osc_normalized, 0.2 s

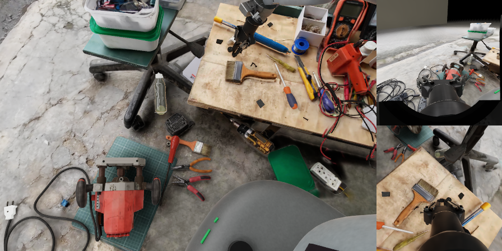R 504 -575 177, 15 20 -97, 92 -39 6, 12. L 300 337 388, 78 -22 -58, -28 -96 -1, 97. Camera 241 40 961, 25 -30 -92, -77 -63 0

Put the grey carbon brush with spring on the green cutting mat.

[-0.007, 0.010, 0.126, 0.001, 0.002, 0.003, 0.97, 0.000, 0.000, 0.000, 0.000, 0.000, 0.000, -1.00]
